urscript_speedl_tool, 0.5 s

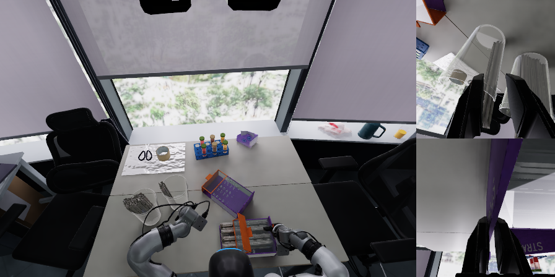R 272 942 316, -3 89 46, -100 0 -6, 5. L -125 824 358, -22 84 51, -60 30 -75, 20. Camera 1020, -2 72 69, 100 3 0

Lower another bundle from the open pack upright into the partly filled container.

speedl(in_tool([0.000, 0.000, 0.000, 0.00, 0.00, 0.00]), a=5) # right
rq_move(255) # right
speedl(in_tool([0.092, 0.009, 0.008, -0.14, 0.29, -0.29]), a=5) # left
rq_move(176) # left
